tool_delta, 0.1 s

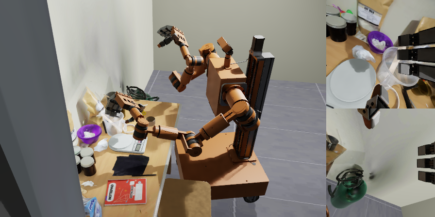R -10 807 2036, -77 64 -5, -23 -36 -90, 114, tips -129 -30 147, -227 -162 111, -203 -195 109, -175 -220 96. L -257 1079 1457, -32 89 -31, -93 -23 30, 59, tips -134 56 131, -153 124 129, -127 151 129, -101 174 117. Camera 1223, 0 56 83, 100 0 0

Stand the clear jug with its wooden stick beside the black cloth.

R500500500500500500500i500500500m500500500r500500500 L498498508500500500499
